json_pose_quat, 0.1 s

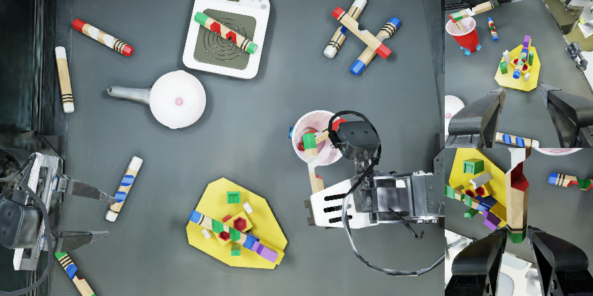R -47 -131 176, -12 33 -94, 12 -93 -34, 22. L -52 199 259, -16 -84 -52, -98 19 0, 37. Camera 7 -5 863, 7 6 -100, 0 -100 -6
{"right": {"position": [-0.047, -0.131, 0.176], "rotation": [0.172, -0.981, -0.070, 0.047], "gripper": 0.022}, "left": {"position": [-0.052, 0.199, 0.259], "rotation": [0.377, 0.555, -0.673, 0.312], "gripper": 0.037}}

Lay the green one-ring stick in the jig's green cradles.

{"right": {"position": [-0.071, -0.109, 0.181], "rotation": [0.187, -0.978, -0.068, 0.066], "gripper": 0.000}, "left": {"rotation": [0.376, 0.555, -0.673, 0.313], "gripper": 0.038}}
